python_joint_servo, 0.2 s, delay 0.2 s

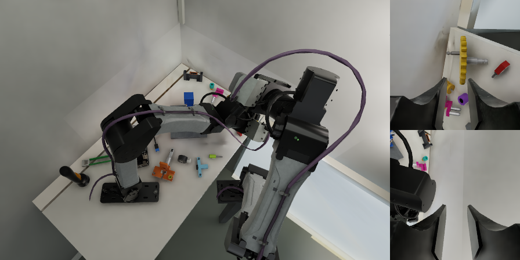R joints -24 39 76 -69 -45 -78, 184 -182 360, 84 40 -37, 52 -39 76, 30. L joints -62 101 63 -1 3 64, 247 -206 104, 32 -70 -64, -66 32 -68, 29. Camera -192 -8 837, 47 -2 -88, -2 -100 1
right.servo_j([-0.418, 0.685, 1.334, -1.197, -0.781, -1.361])
right.gripper.move(0.030)
left.servo_j([-1.077, 1.770, 1.098, -0.023, 0.054, 1.121])
left.gripper.move(0.029)

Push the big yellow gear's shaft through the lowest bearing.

left.servo_j([-1.062, 1.809, 1.099, 0.018, 0.068, 1.127])
left.gripper.move(0.028)
